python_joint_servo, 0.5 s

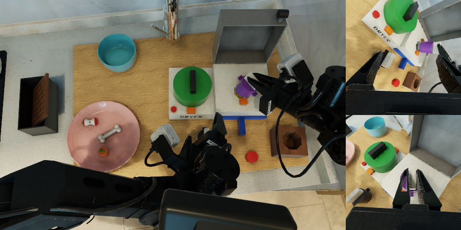R joints 18 102 -67 -28 24 -16, 486 -114 165, 61 67 -43, 72 -69 -7, 12. L joints -67 110 -66 -27 63 -75, 348 -7 167, 84 -5 -54, 44 -51 74, 92. Camera 208 44 702, 30 4 -95, 13 -99 0
right.servo_j([0.322, 1.788, -1.170, -0.491, 0.427, -0.286])
right.gripper.move(0.012)
left.servo_j([-1.162, 1.927, -1.156, -0.464, 1.094, -1.310])
left.gripper.move(0.092)

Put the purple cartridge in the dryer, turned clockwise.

right.gripper.move(0.000)
left.servo_j([-1.185, 2.016, -1.237, -0.364, 1.180, -1.030])
left.gripper.move(0.093)
